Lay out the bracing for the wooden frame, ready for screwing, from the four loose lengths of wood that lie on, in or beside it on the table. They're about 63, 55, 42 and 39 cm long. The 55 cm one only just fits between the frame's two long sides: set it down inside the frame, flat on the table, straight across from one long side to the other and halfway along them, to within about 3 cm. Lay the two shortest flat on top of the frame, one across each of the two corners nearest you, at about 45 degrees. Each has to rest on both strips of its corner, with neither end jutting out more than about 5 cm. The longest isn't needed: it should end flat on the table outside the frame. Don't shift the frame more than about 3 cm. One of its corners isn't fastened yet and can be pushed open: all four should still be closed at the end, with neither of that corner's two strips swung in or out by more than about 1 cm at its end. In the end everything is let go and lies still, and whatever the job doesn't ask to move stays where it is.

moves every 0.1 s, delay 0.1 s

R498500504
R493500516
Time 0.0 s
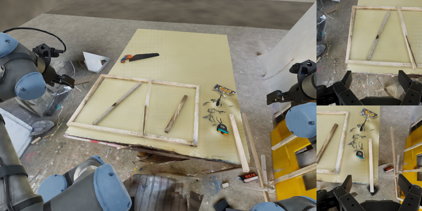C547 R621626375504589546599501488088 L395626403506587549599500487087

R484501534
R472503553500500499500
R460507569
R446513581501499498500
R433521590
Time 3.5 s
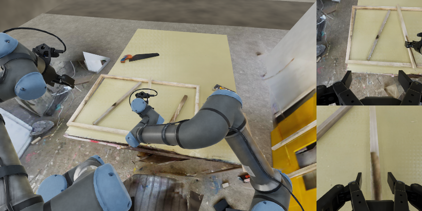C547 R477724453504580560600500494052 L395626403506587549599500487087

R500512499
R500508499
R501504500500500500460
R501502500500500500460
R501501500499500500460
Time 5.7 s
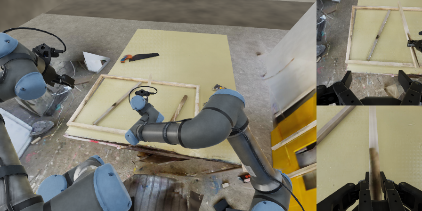C547 R477719453504580559600499494023 L395626403506587549599500487087

R500495501
R500497501
R500497501
R500497501
R500497501
R500498501
hold
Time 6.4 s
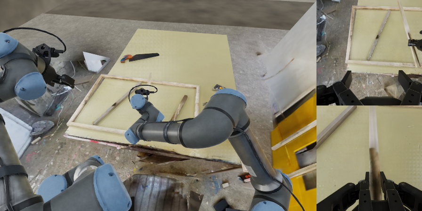C547 R477716453504580560600499494023 L395626403506587549599500487087

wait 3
R502500506
R509501523499501500490
R521502547
R537506572498503499490
R554506591498503499490
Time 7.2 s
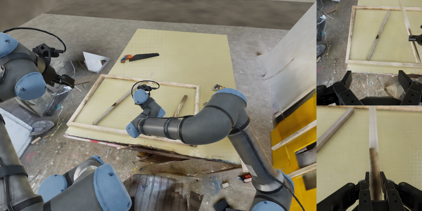C547 R482716464504580559600500493023 L395626403506587549599500487087

R573507606497504500490
R594508612497503500490
R614509613498504500490
R579507571
R589507566
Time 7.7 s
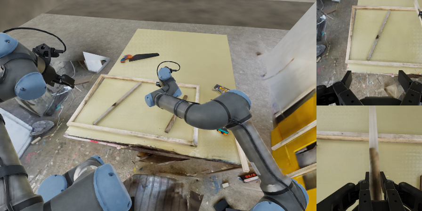C547 R519717511508582557599500487023 L395626403506587549599500487087

R605507564500502500490
R597506558
R598508546500503500490
R603506540500501499490
R595505536
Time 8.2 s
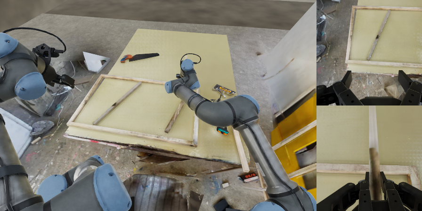C547 R560718535509582557599500484023 L395626403506587549599500487087

R586507524500501499490
R578506518501502500490
R595505520
R560506509
R525505503
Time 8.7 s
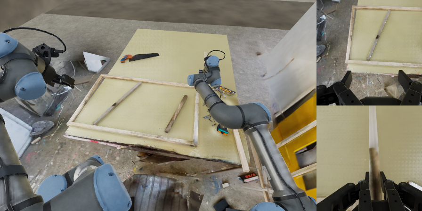C547 R598718546511580559598500481023 L395626403506587549599500487087

R506505500
R499504499
R499504499
R499504499
R499502500
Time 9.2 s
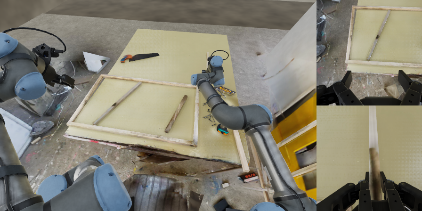C547 R605719547511580558598499481023 L395626403506587549599500487087

R499502500
R499502500
R499504499
R499504499
R499505499
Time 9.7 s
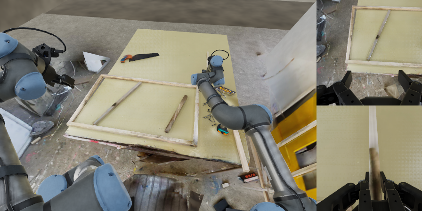C547 R605719547511580558598499481023 L395626403506587549599500487087

R499503500
R499503499
R499502499
R499503499
hold
hold
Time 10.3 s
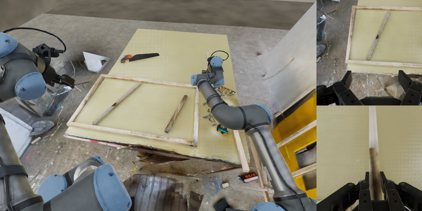C547 R605720546511581558598499481023 L395626403506587549599500487087

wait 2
R499506499
R500512499
R500517499
R500519499
R501520498
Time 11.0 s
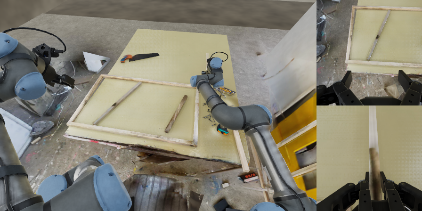C547 R605723546511580558598499482023 L395626403506587549599500487087

R501517498
R500517499
R500518499
R501520498
R501518498
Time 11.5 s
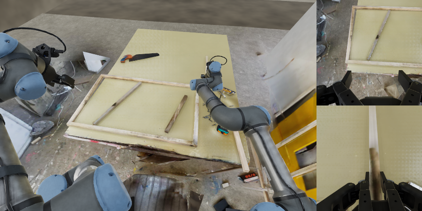C547 R605730546511581558598499482023 L395626403506587549599500487087

R501519498
R500517499
R500513499
R500510499
R500506500500500499530
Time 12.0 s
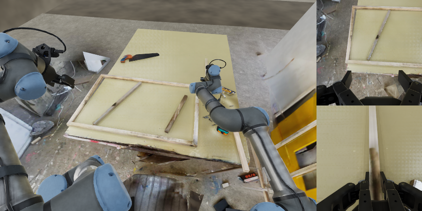C547 R605736545511581558598499482023 L395626403506587549599500487087

R500505499500500499530
R500503499500500499530
R501502499500500500521
R500499501500500500508
R500499500
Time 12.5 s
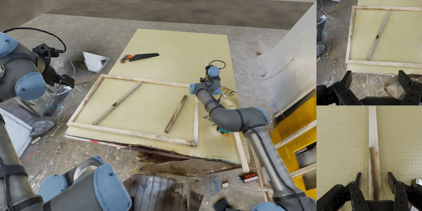C547 R605738545512580558598499482053 L395626403506587549599500487087

hold
R501502499
hold
hold
hold
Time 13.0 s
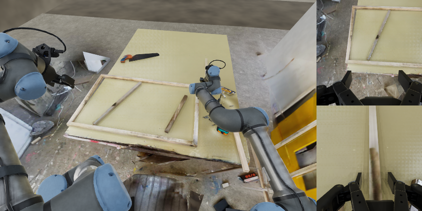C547 R605738545512580558598499482053 L395626403506587549599500487087

hold
R501495500
R501489500
R500483501
R500481501
R500487501
R500485501
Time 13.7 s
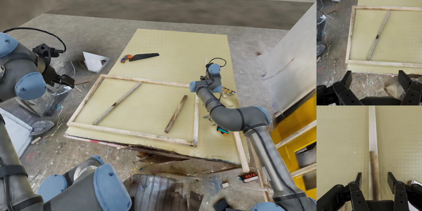C547 R605733545512581558598499482053 L395626403506587549599500487087

R500486501
R500481502
R500481502
R500485501
R500492501
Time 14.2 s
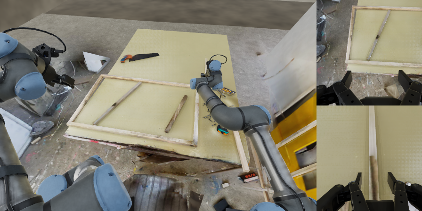C547 R605727546512581558598499482053 L395626403506587549599500487087

R500497500
R500499500
hold
R500498501
R500498501
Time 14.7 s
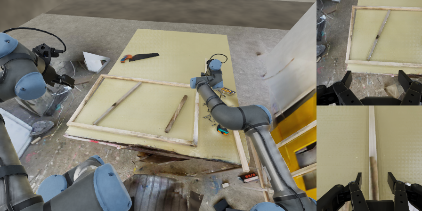C547 R605726546512581558598499482053 L395626403506587549599500487087

hold
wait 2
R500498499
R500489497
R499474494
R499455492
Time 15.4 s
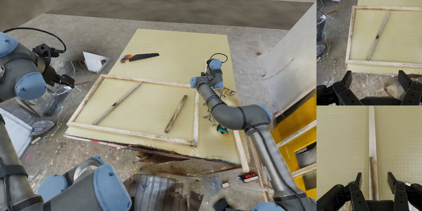C547 R605725546512581558598499482053 L395626403506587549599500487087

R498442487499500501500
R498430481
R498420473498499501500
R499412465
R499406456498499501500
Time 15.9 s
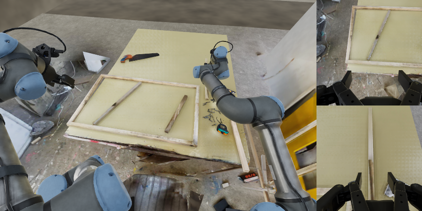C547 R604696537511582556598499482053 L395626403506587549599500487087

R501403445
R502402435498499501500
R504404424
R505407415498498501500
R508414404
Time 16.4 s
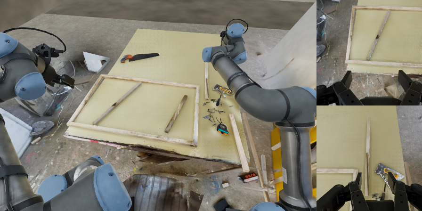C547 R605655510510584554599499483053 L395626403506587549599500487087

R509422397498499501500
R511432390498499501500
R512442386
R513454383498499501500
R514466383
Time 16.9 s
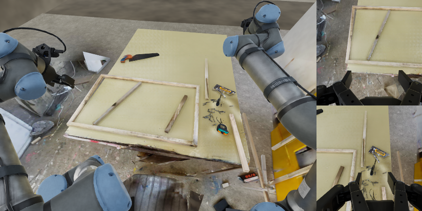C547 R610624462507586551599500485053 L395626403506587549599500487087

R514477386498499501500
R514489390498499501500
R513497396
R513506404498499500500
R512511413
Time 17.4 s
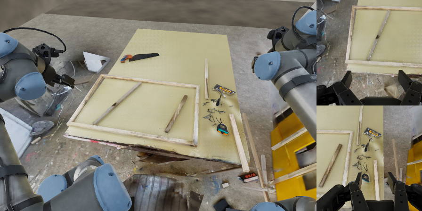C547 R616617413506587548599501486053 L395626403506587549599500487087

R511515423498499501500
R509518433
R508518445
R507517456
R505512469499500500500
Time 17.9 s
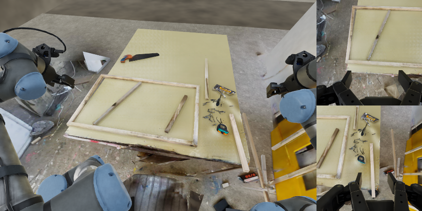C547 R620623383505588547599502487053 L395626403506587549599500487087

R502508481
R501504492
R500502497
hold
hold
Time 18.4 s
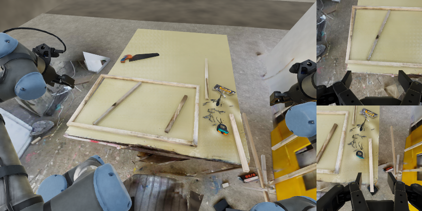C547 R621626375505589546599501487053 L395626403506587549599500487087

hold
L499500502
L497501508499501500500
L494502517497502500500
L491504528495504499500
L489508537493504499500
L489514547492505499500
L491522557491506500500
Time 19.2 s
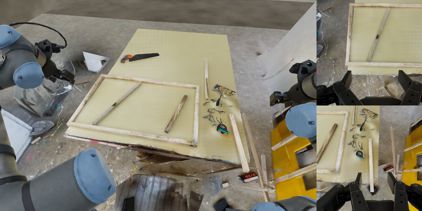C547 R621626375505589546599501487053 L391628414509590542599498483087

L494530566490508500500
L499540573489508501500
L505550577488508502500
L513562579488509502500
L520572579488509503500
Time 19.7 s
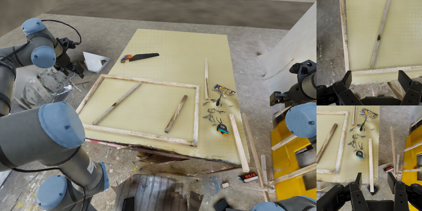C547 R621626375505589546599501487053 L391645444512596526596496472087

L529582576488509503500
L536589571489509504500
L542595564489510504500
L545596554490509505500
L546595544491508505500
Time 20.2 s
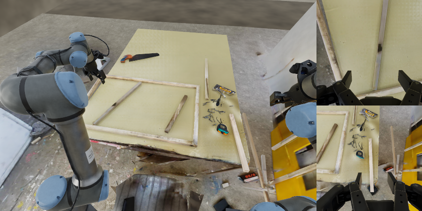C547 R621626375505589546599501487053 L405683476508599507591495459087

L545589534492507505500
L541580525493507505500
L535567518495506504500
L526552511497504503500
L517532506498502501500
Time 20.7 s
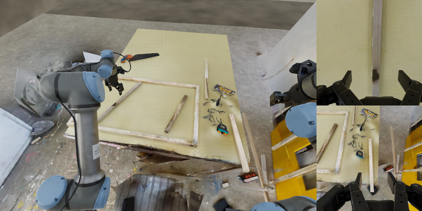C547 R621626375505589546599501487053 L424718489501600495586497450087

L508515502
L502504501
hold
hold
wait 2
L500506499500500500464
